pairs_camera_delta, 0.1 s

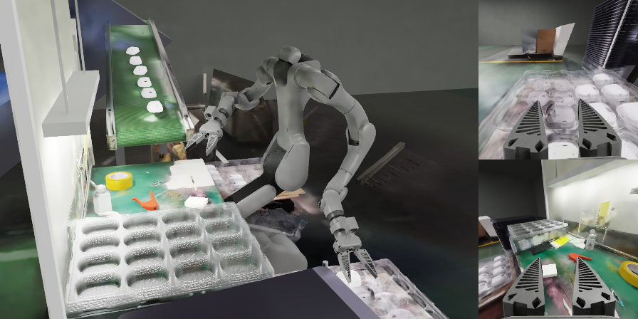R -177 -38 1871, -37 64 -67, -91 -13 38, 87. L 440 421 1592, 22 76 -62, -96 8 -25, 95. Camera 1064, 0 -94 -34

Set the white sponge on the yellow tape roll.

R: position x=+0 y=+0 z=+0 grip=+1 | L: position x=+0 y=-1 z=+1 rotation rx=+0.4 ry=+0.3 rz=-0.3 grip=+2
